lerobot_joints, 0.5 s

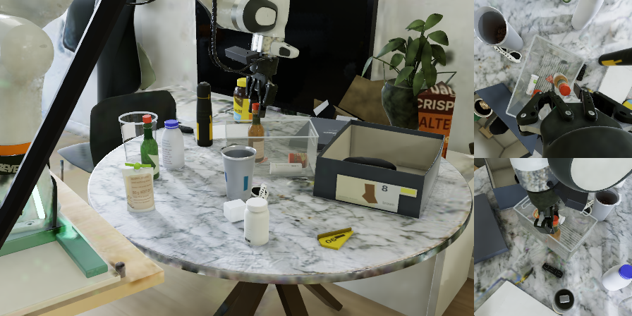R joints 10 43 -2 -81 4 117 16, 678 105 154, -16 2 -99, 18 98 -1, 53. Camera -216 -1016 596, 55 75 -38, 81 -59 0
{"j1.pos": 9.6, "j2.pos": 43.3, "j3.pos": -2.2, "j4.pos": -81.3, "j5.pos": 4.5, "j6.pos": 117.4, "j7.pos": 16.0, "grip.pos": 60}

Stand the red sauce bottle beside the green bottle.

{"j1.pos": 9.6, "j2.pos": 43.7, "j3.pos": -2.2, "j4.pos": -81.5, "j5.pos": 4.5, "j6.pos": 118.3, "j7.pos": 15.8, "grip.pos": 0}
